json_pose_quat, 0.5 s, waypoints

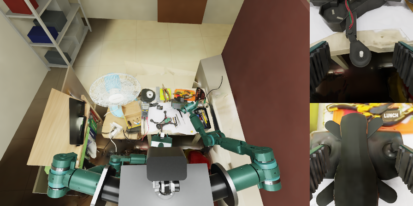R 655 -197 73, 65 -8 -76, -13 -99 -1, 67. L 375 -26 48, 70 -11 -71, -16 -99 0, 64. Camera -89 22 1373, 50 1 -87, -2 -100 -2
{"right": {"position": [0.655, -0.197, 0.073], "rotation": [0.019, 0.935, -0.064, 0.348], "gripper": 0.067}, "left": {"position": [0.375, -0.026, 0.048], "rotation": [0.031, 0.921, -0.074, 0.381], "gripper": 0.064}}

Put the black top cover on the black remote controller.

{"right": {"position": [0.607, -0.186, 0.132], "rotation": [0.022, 0.938, -0.066, 0.340], "gripper": 0.080}, "left": {"position": [0.350, -0.006, 0.100], "rotation": [0.030, 0.920, -0.076, 0.383], "gripper": 0.080}}
